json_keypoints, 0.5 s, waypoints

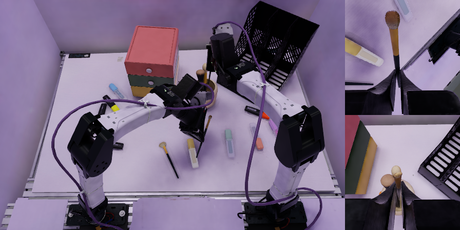R 497 -112 230, 90 7 -44, 5 -100 -7, 6. L 226 -62 132, -3 -60 -80, -45 -70 55, 6. Camera -184 20 942, 53 2 -85, -1 -100 -3
{"right": {"points": [389.5, -120.4, 282.1, 496.3, -98.5, 230.4, 497.6, -124.9, 228.7]}, "left": {"points": [230.2, 10.6, 227.5, 220.6, -70.8, 138.9, 232.4, -52.5, 124.6]}}

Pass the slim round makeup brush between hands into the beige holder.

{"right": {"points": [372.9, -123.1, 216.2, 481.7, -103.3, 168.5, 482.7, -123.2, 166.8]}, "left": {"points": [243.7, 59.2, 231.4, 225.3, -52.2, 189.4, 243.6, -50.4, 181.4]}}
